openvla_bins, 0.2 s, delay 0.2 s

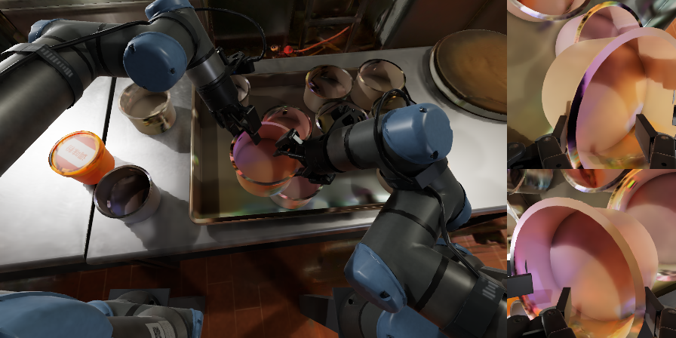R 78 -15 580, -44 10 89, 69 67 26, 63. L -14 -75 610, 43 64 63, 70 21 -69, 62. Camera 766, 0 -44 -90

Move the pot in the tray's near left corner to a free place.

137 127 128 128 128 128 178 137 128 128 128 128 128 179
